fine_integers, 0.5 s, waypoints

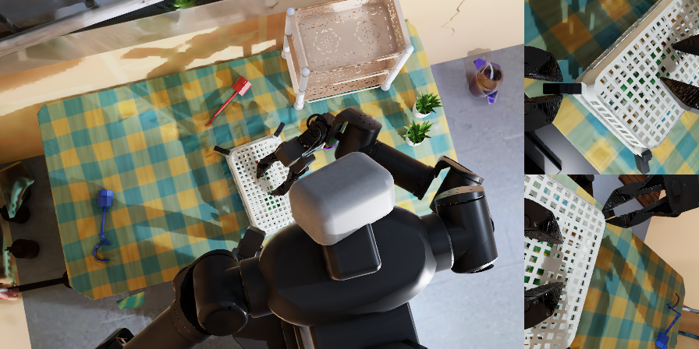R 244 79 82, -31 65 -70, 90 43 0, 50. L 101 147 40, 36 -30 -88, -63 -78 1, 16. Camera 19 146 1798, 15 -4 -99, -24 -97 0
24449,7942,8240,-12900,-20337,-5432,5028,10077,14698,4018,27319,-9597,6822,1562

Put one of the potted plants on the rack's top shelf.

21609,1031,12012,-15656,-18743,-7228,7604,9923,14836,4907,27394,-9654,6862,3568
